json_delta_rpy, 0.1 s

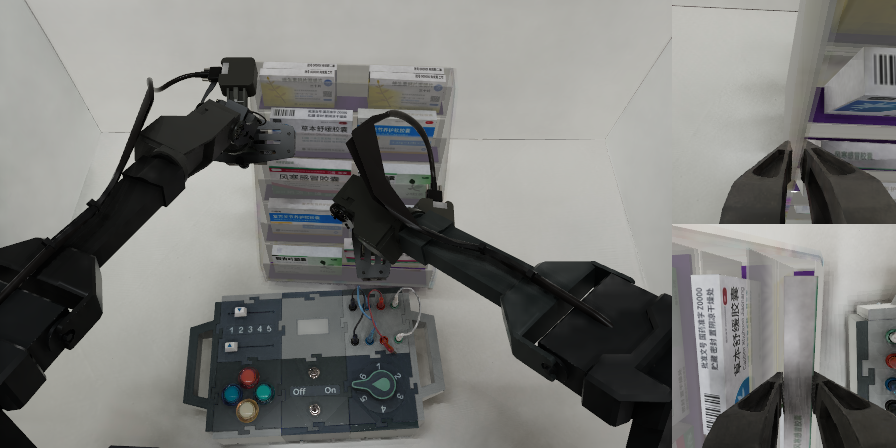R 382 -51 156, 20 -22 -95, -98 -1 -21, 16. L 495 153 232, 47 -2 -88, -1 -100 1, 4. Camera 14 7 862, 49 2 -87, 3 -100 0

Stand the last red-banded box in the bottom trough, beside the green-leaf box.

{"right": {"position": {"x": 0.6, "y": 0.1, "z": -3.7}, "rotation": {"roll": 0.5, "pitch": 0.1, "yaw": 0.0}, "grip": 0.17}, "left": {"grip": 0.00}}
